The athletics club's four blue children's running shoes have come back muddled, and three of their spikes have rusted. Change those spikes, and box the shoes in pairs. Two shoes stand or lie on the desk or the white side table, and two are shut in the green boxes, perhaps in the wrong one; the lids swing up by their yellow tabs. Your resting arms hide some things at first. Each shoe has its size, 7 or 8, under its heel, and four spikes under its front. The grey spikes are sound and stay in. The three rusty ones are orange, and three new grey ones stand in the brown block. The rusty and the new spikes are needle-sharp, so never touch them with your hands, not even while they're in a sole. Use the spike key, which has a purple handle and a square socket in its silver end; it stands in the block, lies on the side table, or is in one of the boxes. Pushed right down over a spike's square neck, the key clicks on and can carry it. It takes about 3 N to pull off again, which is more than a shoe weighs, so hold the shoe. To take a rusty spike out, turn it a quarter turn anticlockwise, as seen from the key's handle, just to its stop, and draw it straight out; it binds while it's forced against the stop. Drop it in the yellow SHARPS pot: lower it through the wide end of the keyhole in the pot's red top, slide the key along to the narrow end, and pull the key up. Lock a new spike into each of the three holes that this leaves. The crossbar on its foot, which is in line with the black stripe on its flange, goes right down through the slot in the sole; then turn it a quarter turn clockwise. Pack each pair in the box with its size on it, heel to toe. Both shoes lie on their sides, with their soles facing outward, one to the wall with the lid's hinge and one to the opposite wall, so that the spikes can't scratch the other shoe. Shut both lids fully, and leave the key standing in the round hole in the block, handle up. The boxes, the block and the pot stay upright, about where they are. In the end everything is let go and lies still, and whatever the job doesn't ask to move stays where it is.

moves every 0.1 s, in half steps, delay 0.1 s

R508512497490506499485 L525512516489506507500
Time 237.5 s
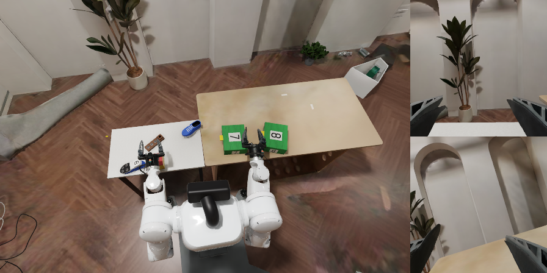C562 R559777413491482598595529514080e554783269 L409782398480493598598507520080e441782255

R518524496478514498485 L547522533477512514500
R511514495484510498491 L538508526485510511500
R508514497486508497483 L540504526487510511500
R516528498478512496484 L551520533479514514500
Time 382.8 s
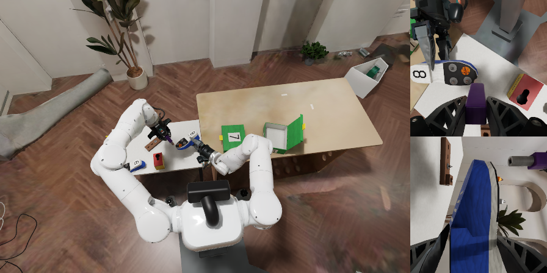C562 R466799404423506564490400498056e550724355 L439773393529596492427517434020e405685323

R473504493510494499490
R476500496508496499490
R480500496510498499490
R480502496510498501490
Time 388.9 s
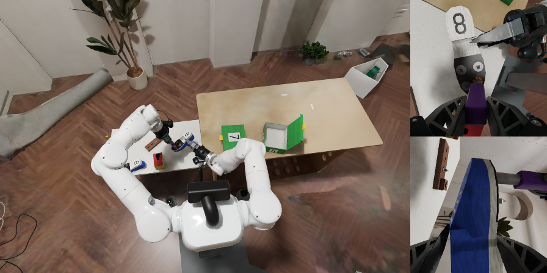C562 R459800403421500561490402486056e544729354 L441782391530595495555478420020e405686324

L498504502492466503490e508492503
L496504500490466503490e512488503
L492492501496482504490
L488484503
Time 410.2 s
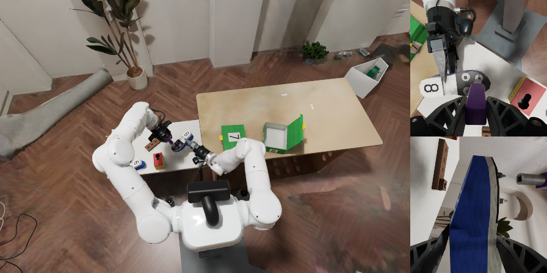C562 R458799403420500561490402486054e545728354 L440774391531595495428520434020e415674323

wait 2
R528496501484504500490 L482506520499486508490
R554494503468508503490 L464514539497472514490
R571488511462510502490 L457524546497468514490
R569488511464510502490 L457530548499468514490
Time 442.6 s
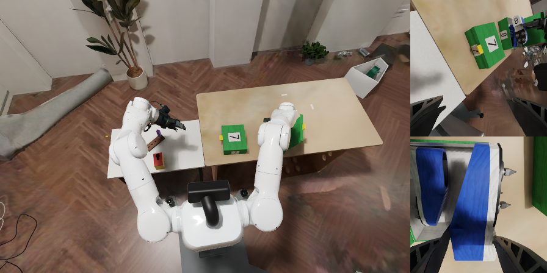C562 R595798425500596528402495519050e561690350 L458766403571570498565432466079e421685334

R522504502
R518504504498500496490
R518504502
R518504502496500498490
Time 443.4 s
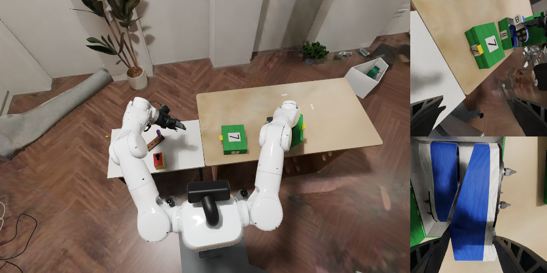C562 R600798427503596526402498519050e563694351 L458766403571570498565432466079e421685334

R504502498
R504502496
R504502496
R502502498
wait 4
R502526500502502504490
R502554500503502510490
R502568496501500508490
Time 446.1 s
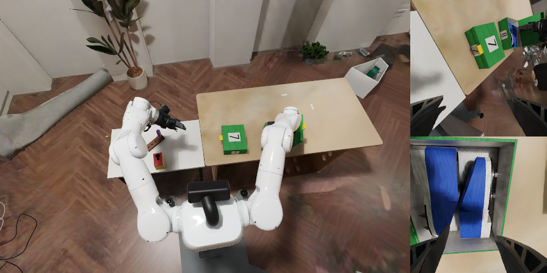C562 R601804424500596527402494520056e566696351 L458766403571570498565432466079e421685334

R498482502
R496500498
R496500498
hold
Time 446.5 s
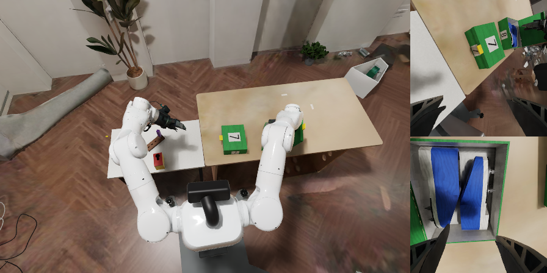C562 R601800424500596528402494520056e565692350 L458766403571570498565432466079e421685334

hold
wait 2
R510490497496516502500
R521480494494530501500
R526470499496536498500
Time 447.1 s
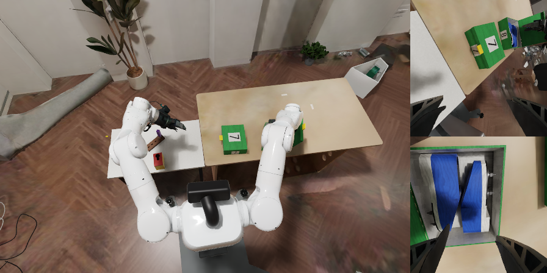C562 R602798422502597524405494530056e565692350 L458766403571570498565432466079e421685334

R529470495494536497500
R524470496494534497500
R526470499496534498500
R526472497496536496500
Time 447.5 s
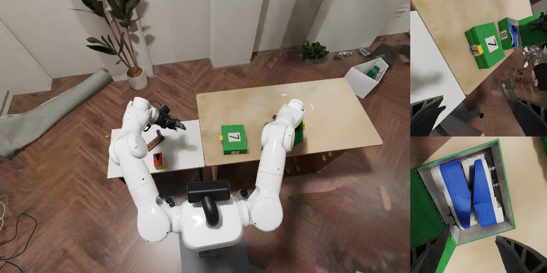C562 R607793421509598519416497554056e565691350 L458766403571570498565432466079e421685334

R526472497496536496500
R524472496498534496500
R526472497499534494500e517492492
R526470497499536494500e521490490
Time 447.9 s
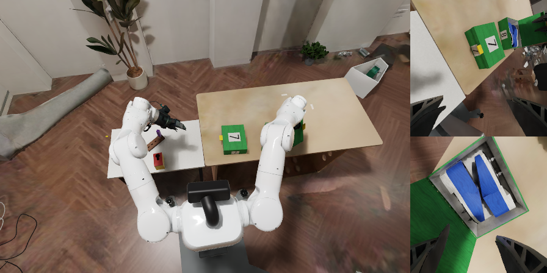C562 R614788418518598512433503574056e565690350 L458766403571570498565432466079e421685334

R518470502502536498500
R522472498502536496500
R524474496501536494500
R524472496501536494500
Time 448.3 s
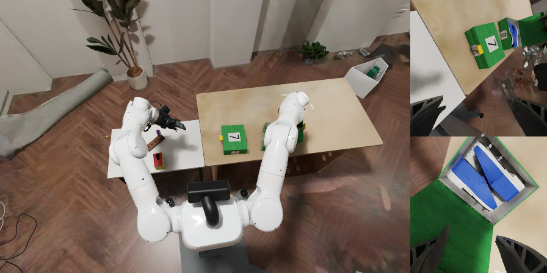C562 R618782417523597507455505589056e567689349 L458766403571570498565432466079e421685334

R524474496503534492500
R525476494503534492500
R523476494503536492500
R524474496505536492500
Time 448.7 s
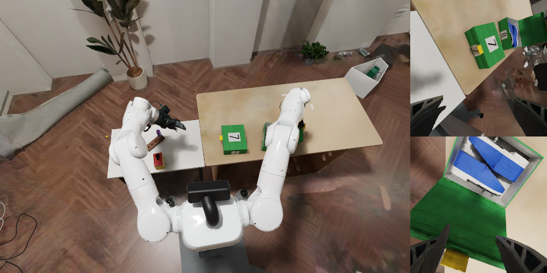C562 R622777416529596502476506597056e568690348 L458766403571570498565432466079e421685334

R523476494503534492500
R525476494505534490500
R525478494505536490500
R525476492505536490500
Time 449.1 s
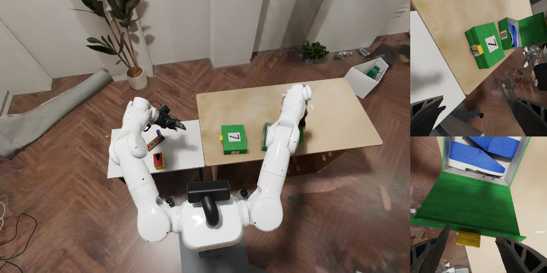C562 R627771415536593496502504600056e569692349 L458766403571570498565432466079e421685334

R525478494505534488500
R514488497503520494500
R506498501
hold
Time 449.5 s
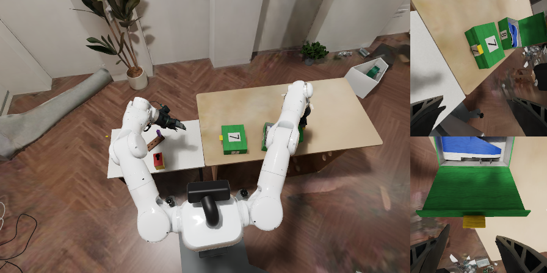C562 R631767414540591491520501598056e571696350 L458766403571570498565432466079e421685334

hold
R500504498
R500504498
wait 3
R510526499502498500494
R520552498502498500494
R523558490
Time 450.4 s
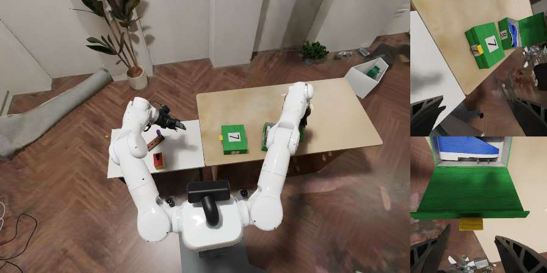C562 R633772414539592493519499598051e572698350 L458766403571570498565432466079e421685334

R523550494
R512524499500500500483
R504508500500500500483
R496502504500498500489
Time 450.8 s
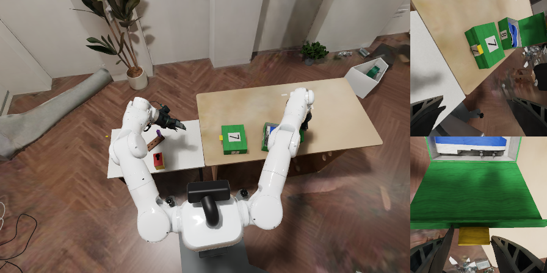C562 R636778413540592492520500598036e574702350 L458766403571570498565432466079e421685334

R498502500
R498502500
R496502500
R471498505500500504500
R445492511501500506500
R424494515501500510500
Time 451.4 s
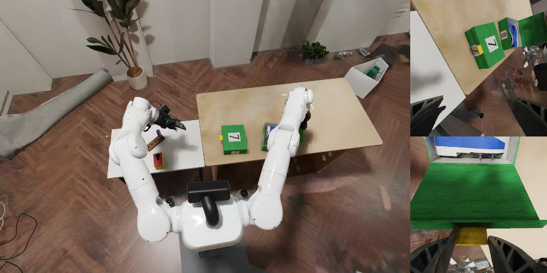C562 R634777414539592492519500598036e572701350 L458766403571570498565432466079e421685334

R418498516501500512500
R432504514503500510500
R433512512503498508500
R428518513501500510500
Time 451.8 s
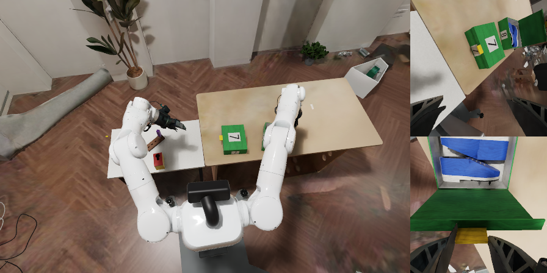C562 R619776417534594494519499598036e566695351 L458766403571570498565432466079e421685334

R426520513501500510500
R437526510501500508500
R437532510501500508500
R441532510501500506500
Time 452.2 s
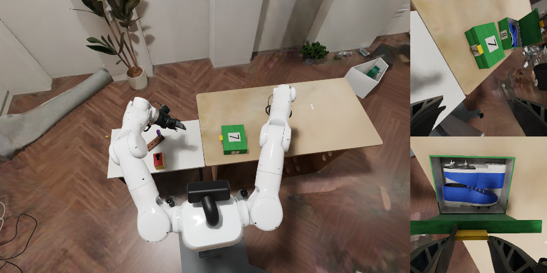C562 R605781420527596495519500598036e562694352 L458766403571570498565432466079e421685334

R443538511501500506500
R445544509501500508500
R449546509501500508500
R455552508499500508500
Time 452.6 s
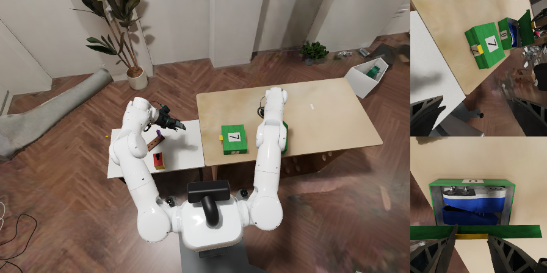C562 R593790422522597496519500598036e559698353 L458766403571570498565432466079e421685334

R459558508501500508500
R463556508501500506500
R469558507501500506500
R471566507501500508500
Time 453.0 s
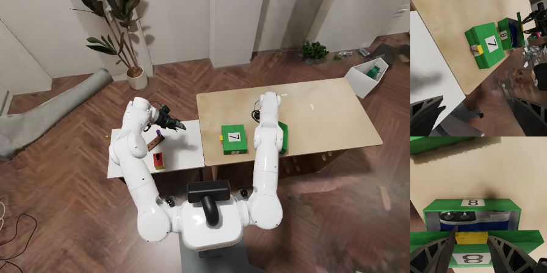C562 R587800423517598497519500598036e558703354 L458766403571570498565432466079e421685334

R482550504
R490544503502500504500
R491548505502500504500
R494546503502500504500
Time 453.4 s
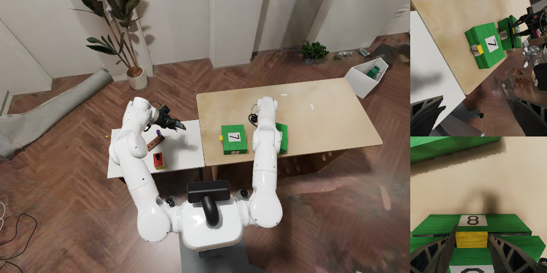C562 R582812424513599497519500598036e558712355 L458766403571570498565432466079e421685334

R498534504502500504500
R500514504502500502516
R502504502502500500516
R502494504502500500511
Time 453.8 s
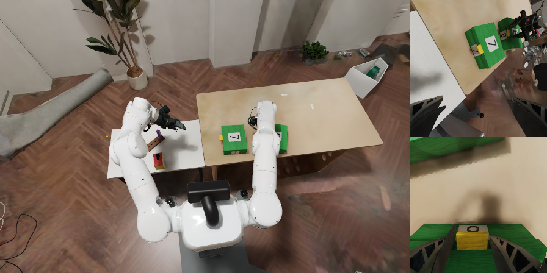C562 R582817423511599498519500598050e559717355 L458766403571570498565432466079e421685334

R502490504
R500450504500500500508
R496412504500500500508
R497380512502500498525
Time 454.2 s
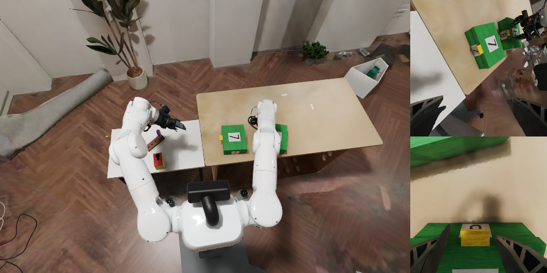C562 R581809423510599497519501598058e559711355 L458766403571570498565432466079e421685334

R499376508502500498521
R503420506502500498512
R505468507
R504496498
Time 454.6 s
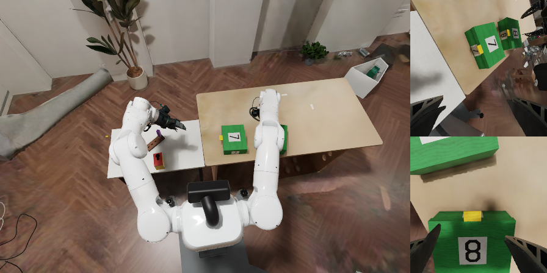C562 R580794424510599498519500598078e558699354 L458766403571570498565432466079e421685334

R506498501
R506496503
R506496503
R504498500
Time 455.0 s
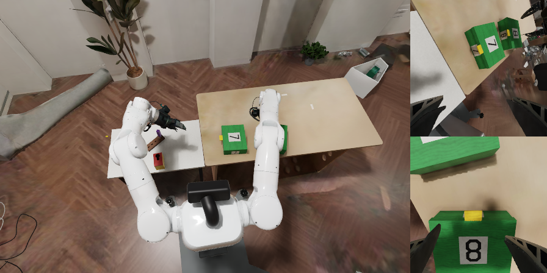C562 R580794424511599497519501598078e558699354 L458766403571570498565432466079e421685334

hold
hold
hold
hold
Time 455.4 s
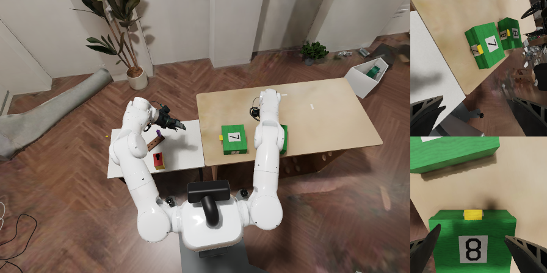C562 R581794424511599497519500598078e558699354 L458766403571570498565432466079e421685334

hold
hold
hold
hold
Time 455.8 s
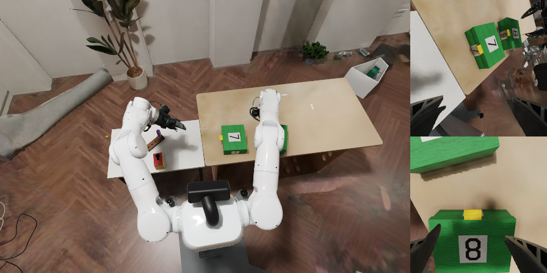C562 R581794424511599498519500598078e558699354 L458766403571570498565432466079e421685334

hold
hold
hold
hold
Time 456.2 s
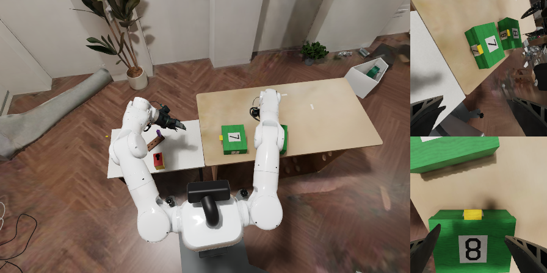C562 R581794424511599498519500598078e558699354 L458766403571570498565432466079e421685334

done
